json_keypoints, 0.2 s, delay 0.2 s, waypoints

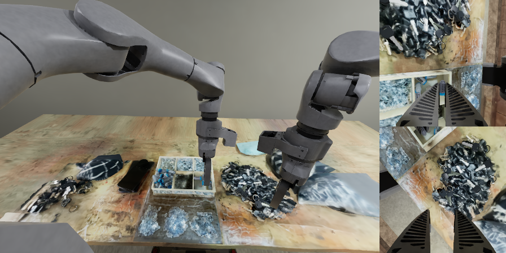R 58 -243 115, -2 -1 -100, 78 -62 -1, 58. L 151 -36 62, -32 1 -95, -95 3 32, 13. Base. Camera -225 23 552, 84 1 -54, 1 -100 0
{"right": {"points": [60.0, -242.6, 234.9, 27.8, -219.0, 115.3, 88.4, -267.3, 114.6]}, "left": {"points": [189.2, -37.1, 176.1, 135.4, -35.3, 67.6, 166.7, -36.3, 57.1]}, "base": [0.0, 0.0, 0.000]}

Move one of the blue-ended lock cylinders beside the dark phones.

{"right": {"points": [64.5, -240.4, 240.5, 34.6, -216.5, 120.3, 95.5, -264.8, 120.7]}, "left": {"points": [180.2, -2.9, 206.3, 126.5, -1.1, 98.0, 154.3, -1.6, 88.2]}, "base": [-0.2, 0.2, 0.000]}
